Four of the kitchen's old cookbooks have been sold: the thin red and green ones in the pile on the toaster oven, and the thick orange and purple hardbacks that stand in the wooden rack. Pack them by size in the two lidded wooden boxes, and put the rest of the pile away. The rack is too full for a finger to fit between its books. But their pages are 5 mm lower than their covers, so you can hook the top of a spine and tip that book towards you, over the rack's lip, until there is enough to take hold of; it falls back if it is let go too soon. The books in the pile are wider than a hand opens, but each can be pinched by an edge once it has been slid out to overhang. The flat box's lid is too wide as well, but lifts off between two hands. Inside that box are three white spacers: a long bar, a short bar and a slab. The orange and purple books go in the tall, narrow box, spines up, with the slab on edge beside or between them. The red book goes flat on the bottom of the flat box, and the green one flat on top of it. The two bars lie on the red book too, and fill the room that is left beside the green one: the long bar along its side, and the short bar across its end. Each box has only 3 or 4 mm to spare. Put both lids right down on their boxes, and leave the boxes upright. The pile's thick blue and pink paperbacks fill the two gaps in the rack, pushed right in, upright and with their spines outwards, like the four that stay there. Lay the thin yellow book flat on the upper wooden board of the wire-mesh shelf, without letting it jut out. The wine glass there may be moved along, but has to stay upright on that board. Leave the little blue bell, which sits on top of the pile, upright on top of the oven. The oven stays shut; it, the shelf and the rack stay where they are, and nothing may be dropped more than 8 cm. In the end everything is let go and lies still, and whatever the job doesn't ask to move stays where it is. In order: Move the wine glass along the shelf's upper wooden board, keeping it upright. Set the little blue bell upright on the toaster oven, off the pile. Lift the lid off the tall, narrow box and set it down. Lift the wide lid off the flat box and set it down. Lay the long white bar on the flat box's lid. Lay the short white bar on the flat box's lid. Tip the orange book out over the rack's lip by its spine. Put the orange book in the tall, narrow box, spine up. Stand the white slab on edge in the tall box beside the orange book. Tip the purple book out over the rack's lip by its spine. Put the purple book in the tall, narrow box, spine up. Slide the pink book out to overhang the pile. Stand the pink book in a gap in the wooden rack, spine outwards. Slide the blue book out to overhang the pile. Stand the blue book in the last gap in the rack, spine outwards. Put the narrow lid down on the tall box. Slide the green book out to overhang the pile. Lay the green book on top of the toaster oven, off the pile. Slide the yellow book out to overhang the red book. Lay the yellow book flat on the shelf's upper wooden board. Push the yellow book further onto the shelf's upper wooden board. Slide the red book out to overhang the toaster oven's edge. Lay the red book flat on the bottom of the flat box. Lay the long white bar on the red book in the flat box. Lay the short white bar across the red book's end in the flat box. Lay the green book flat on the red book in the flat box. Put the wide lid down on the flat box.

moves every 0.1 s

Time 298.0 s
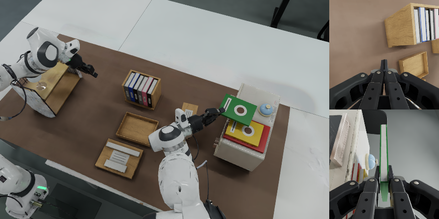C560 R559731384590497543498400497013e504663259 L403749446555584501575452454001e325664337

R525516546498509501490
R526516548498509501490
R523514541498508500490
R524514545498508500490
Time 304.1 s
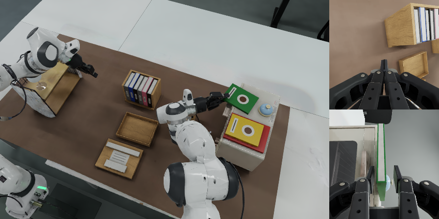C560 R570745409596497529497400499032e519679292 L403749446555584501575452454001e325664337

hold
hold
hold
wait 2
R486499498
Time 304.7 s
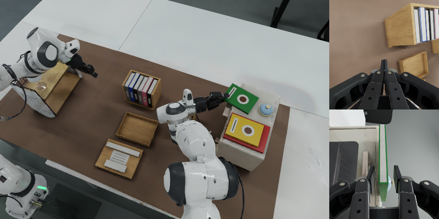C560 R569745409596498529498400499032e518679293 L403749446555584501575452454001e325664337

R474499496
R463499494
R457499492
R464494486502503503500
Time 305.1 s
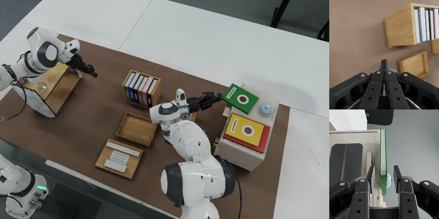C560 R560746409596499529500400499032e516679293 L403749446555584501575452454001e325664337

R473489481505506508500
R492477473510511517492
R507464468515515524492
R517453463520518529488
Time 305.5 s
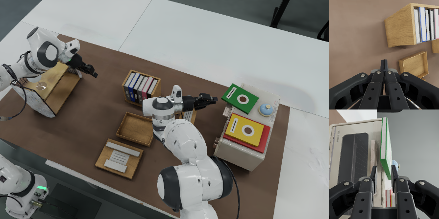C560 R555743403597515517517402491023e514676289 L403749446555584501575452454001e325664337

R522450461522518532495
R524450460523519533490
R524453459523519532495
R523457459522519532490
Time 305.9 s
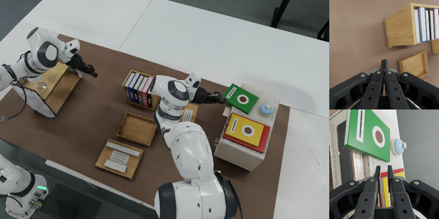C560 R561731394590544505543416468013e513669277 L403749446555584501575452454001e325664337

R522460460521518532495
R525466460518516531491
R528470459516514531500
R532480457513510530494
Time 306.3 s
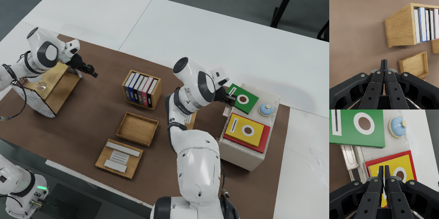C560 R567721383565576501563447443004e511664264 L403749446555584501575452454001e325664337

R534487456511507529500
R538497454508503528495
R539507452506501528500
R541518450503496528500
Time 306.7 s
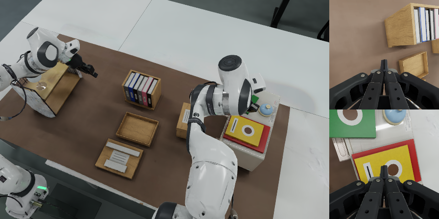C560 R578719372537593506575474439000e511662257 L403749446555584501575452454001e325664337

R543526449501493527500
R544532449500490527500
R544536449500488527500
R540539453499487526500
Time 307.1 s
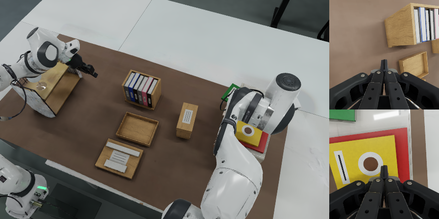C560 R592727358508599510585498448000e516662255 L403749446555584501575452454001e325664337

R538540458498487525500
R528537471498490520500
R520533482498493516500
R508525493498497510500
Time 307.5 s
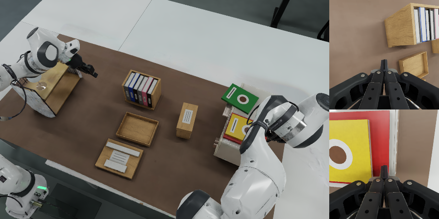C560 R602738349488599509589514457000e524664259 L403749446555584501575452454001e325664337

R500519497498499506500
R495512498499500503500
R494507497
R495505496
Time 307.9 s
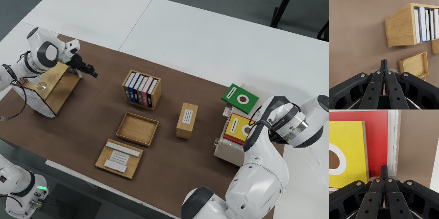C560 R602742350485599507589517458000e527665261 L403749446555584501575452454001e325664337

R495505496
R496505495
R496505495
R496505495
R496505495
R497504495
R498503496
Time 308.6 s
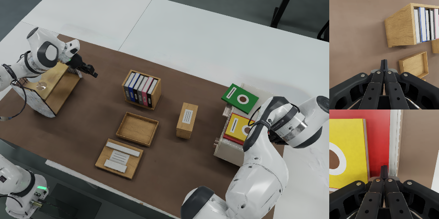C560 R601743349484598507589517458000e527665261 L403749446555584501575452454001e325664337

R499500497
R500499497
R499499497
R499499497
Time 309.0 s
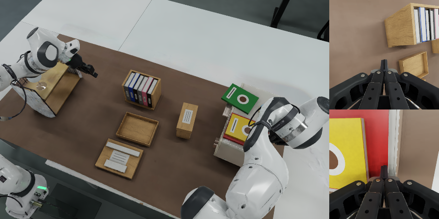C560 R601744349484598507589518458000e526665261 L403749446555584501575452454001e325664337

R498499498
R498499499
R498499499
hold
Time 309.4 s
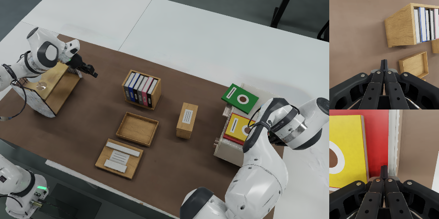C560 R601744348484598507589518458000e526665260 L403749446555584501575452454001e325664337

hold
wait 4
R496499505
R491499509
R487499513
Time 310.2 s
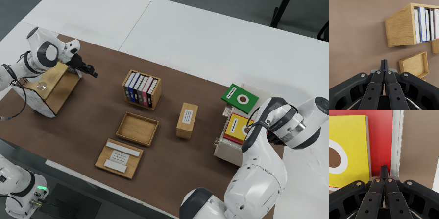C560 R599743349484598507589517459000e525665260 L403749446555584501575452454001e325664337

R484499515
R483500516
R482500515
R482500514
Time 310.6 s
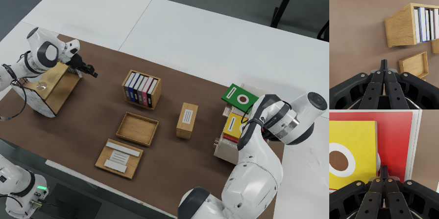C560 R595743354484599507590517459000e525665261 L403749446555584501575452454001e325664337

R483500512
R485500510
R489500507
R490501506
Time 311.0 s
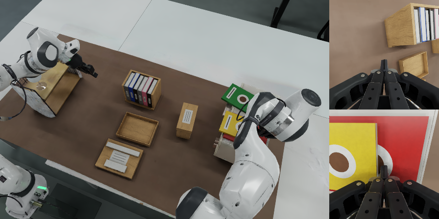C560 R592743356485599507590517460000e524665261 L403749446555584501575452454001e325664337

R490501506
R489501507
R488501508
R489501507
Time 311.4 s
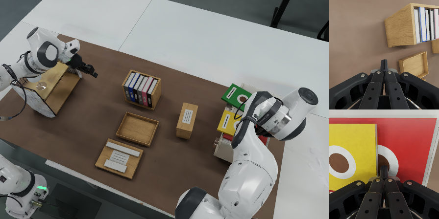C560 R590743358485599507590517460000e524665262 L403749446555584501575452454001e325664337

R492500505
R494500503
R496500502
R496500501
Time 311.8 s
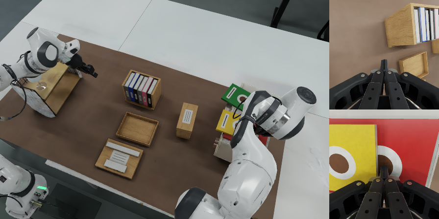C560 R589743358485599507590517459000e523665262 L403749446555584501575452454001e325664337

R496500501
R497500501
R498500501
hold
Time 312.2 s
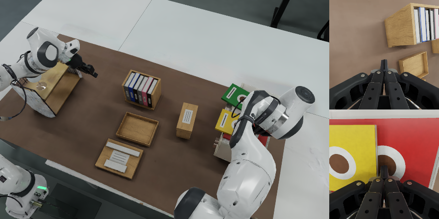C560 R588743359484599507589517458000e523665262 L403749446555584501575452454001e325664337

hold
hold
R502501499
hold
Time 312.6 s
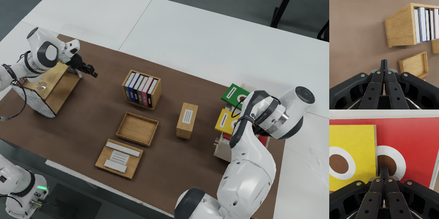C560 R588743359484598507589517458000e523664261 L403749446555584501575452454001e325664337

hold
hold
hold
hold
hold
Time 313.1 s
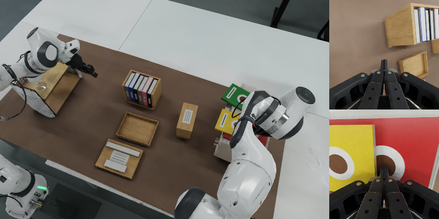C560 R588743359484598507589517457000e523664261 L403749446555584501575452454001e325664337

R505490497 L520499488507504502514
R509480495 L540499476513507505500
R522472491 L557499465519511507509
R533468488 L564498456521512508500
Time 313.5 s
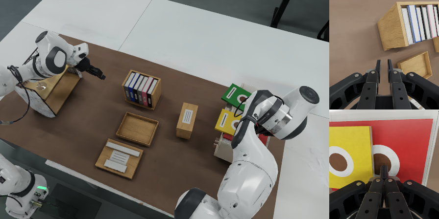C560 R591739358485599509588517457000e523664261 L415749441551586507573461444013e326663335

R538471487 L562498453522513508500
R539477489498498501500 L557497455522512509504
R533487494498497502500 L555497458522512509510
R528494499497497502500 L555497460522512508510
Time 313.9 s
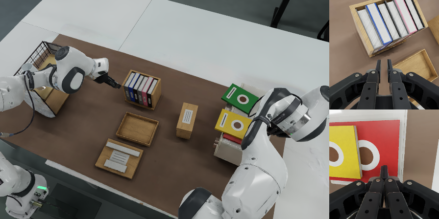C560 R600731353486598510588517456000e525665261 L436748427545587519567482428017e329663331

R522499502497497502500 L557498461522513508511
R517500503497497502500 L559499462521513508505
R512501502497498501500 L561501464521513508510
R509501501497498501500 L565502466521513507505
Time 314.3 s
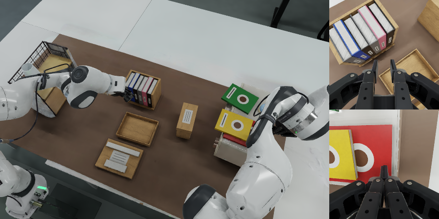C560 R603730353485598510588518457000e528666263 L453747413540585534557505418028e332664329

R508501501497498501500 L569501468522514506509
R507502500497498501500 L573501469522514506500
R507502500497498501500 L575500469524515506507
R507503500497498501500 L576500469525515506500
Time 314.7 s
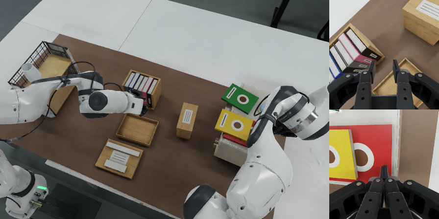C560 R603730353485598509588518457000e529666263 L472746401541577548543530415036e340666332

R507502501498498501500 L575500470527515506505
R507501502 L575498470528515506500
R504500502 L576497470530516505500
L576497470532516504500
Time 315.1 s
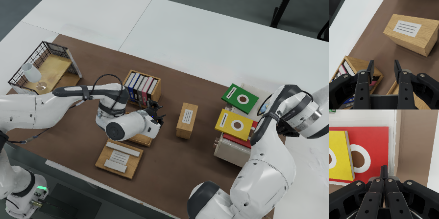C560 R605731353483598508589519458000e531667265 L492745389547563562526557422039e351671334

L577496470534517503500
R498498499 L577497470536518502500
R498499498 L577496470538518502500
R498500497 L577496470539519501500
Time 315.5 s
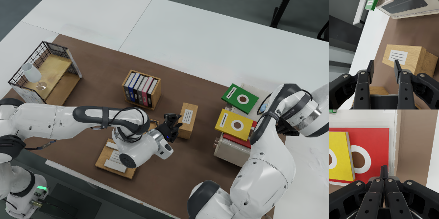C560 R605731354484598507589518458000e531668265 L513744377560539570510583445039e364678334

R499500497 L577496469539519501500
R498500497 L577496469539519501500
R498500498 L569496474534517500500
R498500498 L561497478530514501500
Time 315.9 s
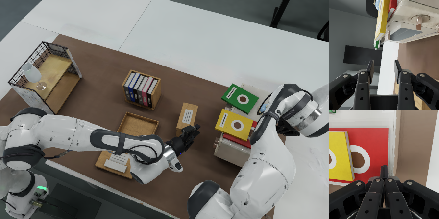C560 R605731354484598507589518458000e531668265 L532743365574514566502597477039e376688331

R498500498 L548497486524510501500
R498500498 L538495492520508501500
R498500498 L528495497515505501500
R498500498 L520496500512503501500
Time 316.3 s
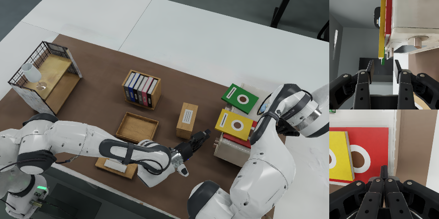C560 R605731354484598507589518458000e531667265 L542742361579503561501600494039e383695330

R498500499 L514497502508502501500
L509498503506501501500
L507499503504500501500
L506499504504500501500
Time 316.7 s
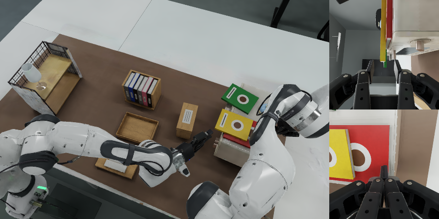C560 R605731353484598507589518458000e530667265 L543742360580501560501600497039e384697330

L506500504504500501500
L505501504503500501500
R501500502 L505502504
R501500502 L504502502
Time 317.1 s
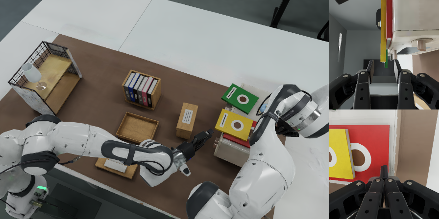C560 R605731353484598507589518458000e530667265 L544742361580500560500600499039e384698330

L503501501
hold
hold
hold
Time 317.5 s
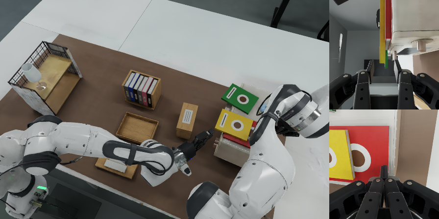C560 R605731353484598508589518458000e530667265 L545742362580500560500600500039e385699330

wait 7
L505499505
L511499511
L517499514
L520501516
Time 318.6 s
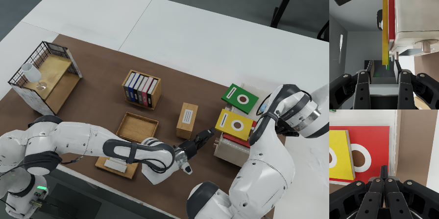C560 R605731353484598508589518458000e530667265 L546741363580500559500600500039e386699330

L520505516
L516507513
L514507512
L512505510
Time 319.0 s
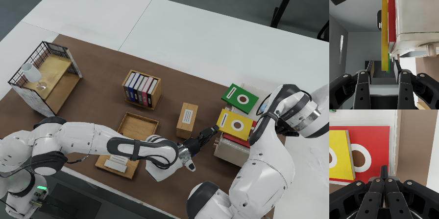C560 R605731353484598508589518458000e530667265 L550741365581499559500600501039e388704332

L511504510
L511504511
L511504512
L510505512
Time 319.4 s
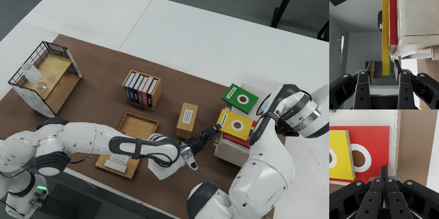C560 R605731353484598508589518458000e530667265 L553740367581498558500600502039e390708332

L507506510
L505506508497498500500
L503506507497498500500
L502505506497498500500
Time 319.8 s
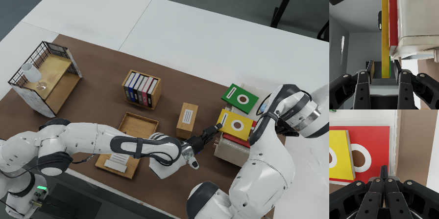C560 R605731353484598508589518458000e530667265 L554740368581498558501600502039e391710333

L502505505497498500500
L501505505
L501504504
L500503503
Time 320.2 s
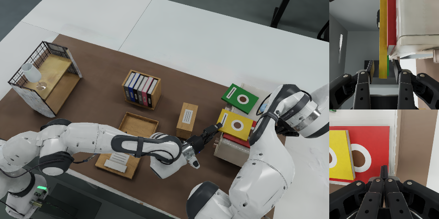C560 R605731353484598508589518458000e530667265 L555742369580499560501600500039e391711333

hold
hold
hold
hold
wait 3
